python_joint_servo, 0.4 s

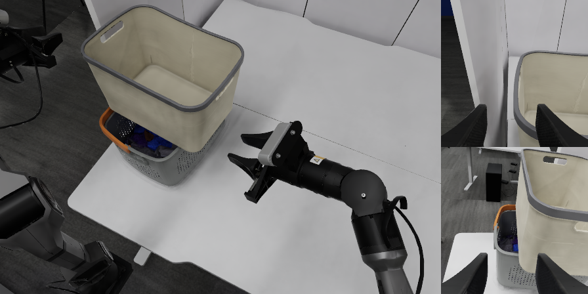R joints 35 96 -100 57 54 -68, 294 73 430, 13 93 -35, 99 -12 7, 39. L joints 66 89 -97 -68 70 68, 337 551 481, 96 -1 -27, -1 -100 -1, 39. Camera 5 -28 942, 46 23 -86, 45 -89 0
right.servo_j([0.603, 1.681, -1.746, 0.986, 0.938, -1.190])
right.gripper.move(0.039)
left.servo_j([1.144, 1.555, -1.701, -1.188, 1.222, 1.193])
left.gripper.move(0.039)

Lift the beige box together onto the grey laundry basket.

right.gripper.move(0.040)
left.servo_j([1.172, 1.542, -1.672, -1.224, 1.242, 1.232])
left.gripper.move(0.040)
